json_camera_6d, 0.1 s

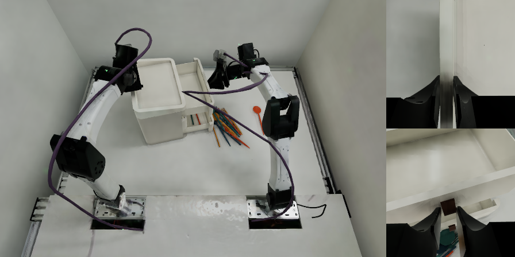R 70 -198 988, -94 13 30, 5 -85 52, 19. L -240 -170 890, -18 -25 95, 97 -21 13, 15. Camera 950, 0 -50 -87
{"right": {"position": [0.070, -0.198, 0.988], "rotation": [-0.324, -0.503, -0.801, 0.045, -0.854, 0.518], "gripper": 0.019}, "left": {"position": [-0.240, -0.170, 0.890], "rotation": [-0.167, -0.946, -0.277, 0.970, -0.208, 0.126], "gripper": 0.015}}

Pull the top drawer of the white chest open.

{"right": {"position": [0.072, -0.200, 0.986], "rotation": [-0.329, -0.506, -0.798, 0.058, -0.854, 0.517], "gripper": 0.034}, "left": {"position": [-0.241, -0.167, 0.897], "rotation": [-0.174, -0.951, -0.257, 0.968, -0.213, 0.131], "gripper": 0.000}}
